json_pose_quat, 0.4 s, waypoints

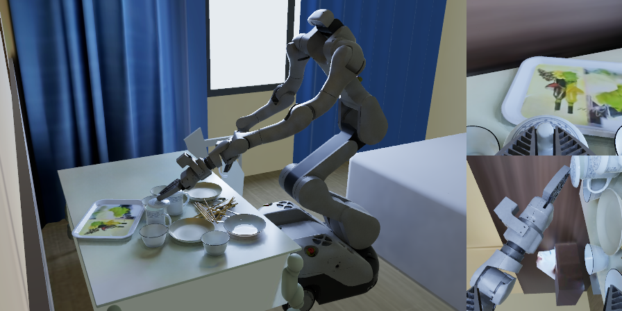R 427 -109 217, 56 83 -1, -3 1 -100, 118. L 773 56 149, 81 -18 -56, -23 -97 -1, 15. Camera 1076 1743 947, -33 -88 -34, -94 35 0
{"right": {"position": [0.427, -0.109, 0.217], "rotation": [0.677, -0.675, 0.221, -0.195], "gripper": 0.118}, "left": {"position": [0.773, 0.056, 0.149], "rotation": [0.050, 0.876, -0.103, 0.468], "gripper": 0.015}}

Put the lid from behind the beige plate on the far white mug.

{"right": {"rotation": [0.676, -0.675, 0.221, -0.194], "gripper": 0.120}, "left": {"position": [0.780, 0.053, 0.137], "rotation": [0.050, 0.876, -0.104, 0.469], "gripper": 0.000}}
